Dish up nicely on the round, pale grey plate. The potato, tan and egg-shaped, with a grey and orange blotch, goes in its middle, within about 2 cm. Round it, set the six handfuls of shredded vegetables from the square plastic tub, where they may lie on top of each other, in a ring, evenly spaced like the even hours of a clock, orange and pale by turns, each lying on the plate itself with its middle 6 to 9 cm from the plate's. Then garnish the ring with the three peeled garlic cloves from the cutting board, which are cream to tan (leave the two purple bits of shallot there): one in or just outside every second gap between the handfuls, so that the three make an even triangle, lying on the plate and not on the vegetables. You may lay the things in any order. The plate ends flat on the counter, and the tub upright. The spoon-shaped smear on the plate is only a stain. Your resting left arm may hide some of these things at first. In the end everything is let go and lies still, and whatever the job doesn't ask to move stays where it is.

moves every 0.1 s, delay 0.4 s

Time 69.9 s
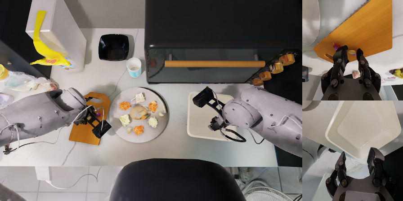C572 R564686291496600504576500565069e609583237 L433712299497600503433500425024e406590255

L554490531510480502500
L556495532510480502500
L548509529509482502500
L542520526508485502500e537531523
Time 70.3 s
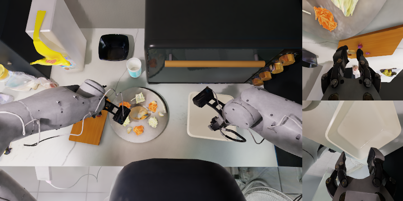C572 R564686291496600504576500565069e609583237 L451703309492599513457508410024e420584259

L524526517504491501500e520532520
L515528509501496499500
L504521505
L501515503
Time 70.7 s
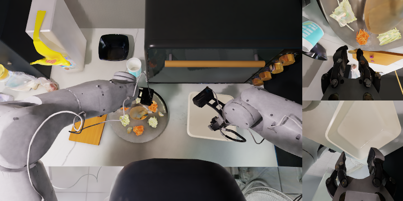C572 R564686291496600504576500565069e609583237 L470703323483596523484520403024e441587267

L500508502501499500514
L500505501501499500509
L500502500
hold
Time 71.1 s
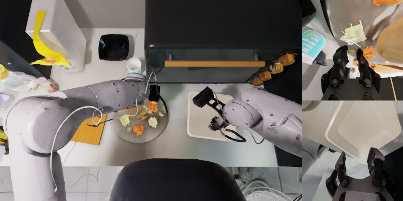C572 R564686291496600504576500565069e609583237 L475712327481595524490523403024e446597273

hold
hold
L496487496499500499500
L491473492498500499500
